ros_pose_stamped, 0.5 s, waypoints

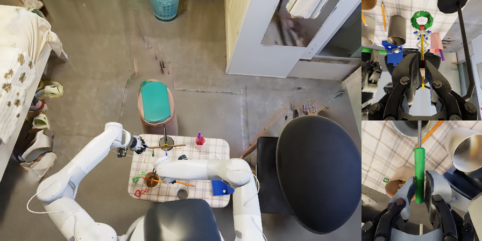R 328 53 173, 9 -10 -99, -81 -58 -1, 13. L 455 198 246, 8 -50 -87, 99 15 0, 8. Camera 77 6 1433, 42 2 -91, 7 -100 2
right_pose: {position: {x: 0.3285, y: 0.0531, z: 0.1727}, orientation: {x: 0.887, y: -0.457, z: 0.061, w: 0.023}}
right_gripper: {position: 0.0127}
left_pose: {position: {x: 0.4546, y: 0.1980, z: 0.2460}, orientation: {x: 0.628, y: 0.734, z: -0.169, w: 0.197}}
left_gripper: {position: 0.0076}

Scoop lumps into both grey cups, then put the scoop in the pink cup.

right_pose: {position: {x: 0.3285, y: 0.0684, z: 0.1693}, orientation: {x: 0.894, y: -0.444, z: 0.060, w: 0.019}}
right_gripper: {position: 0.0000}
left_pose: {position: {x: 0.4546, y: 0.1982, z: 0.2460}, orientation: {x: 0.628, y: 0.734, z: -0.169, w: 0.197}}
left_gripper: {position: 0.0000}
